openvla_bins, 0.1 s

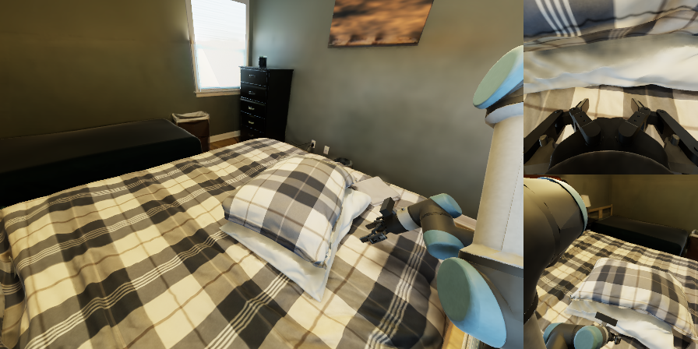R 420 238 789, -48 51 71, 63 -37 69, 85. Camera 644, 5 -86 -51

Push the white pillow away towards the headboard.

126 130 130 128 128 128 255
